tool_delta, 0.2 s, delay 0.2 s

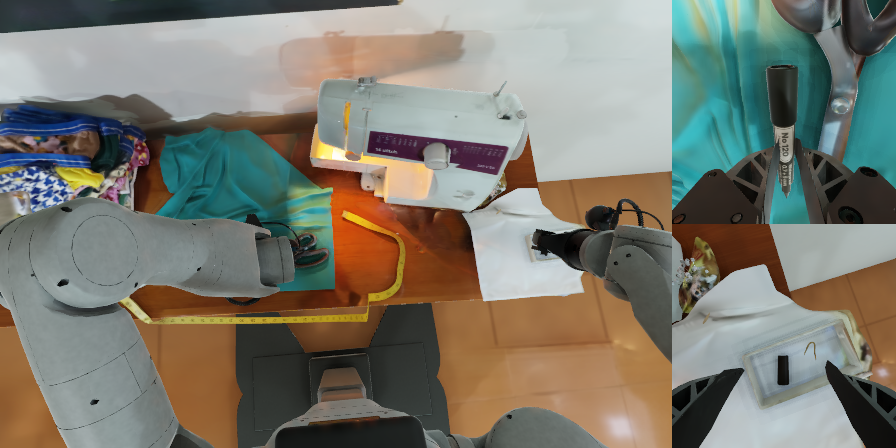R 451 824 167, 7 95 30, 97 0 -22, 81. L -183 906 177, -25 92 30, 12 33 -94, 16. Camera 929, 0 97 24, 100 0 0

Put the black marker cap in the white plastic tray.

R500500500500500500501 L500500502500500500484
